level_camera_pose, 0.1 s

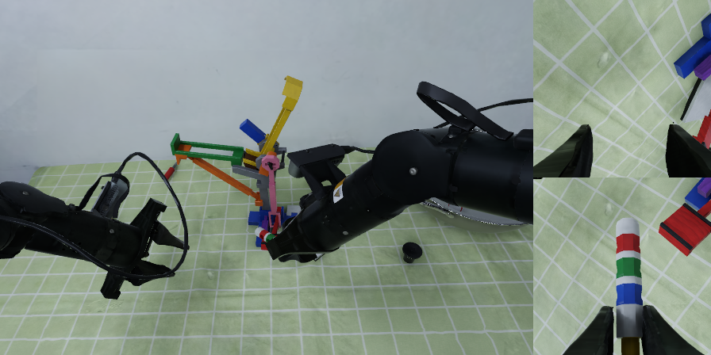R 5 381 250, -50 84 18, 75 32 57, 13. L -175 437 277, 52 81 27, 49 -54 69, 39. Camera 547, -5 70 71, 100 7 0
R501595312450584518575532557013 L456609319552581527549446569039

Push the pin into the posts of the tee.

R502594315448583518580540545000 L447611325539586534554449567040
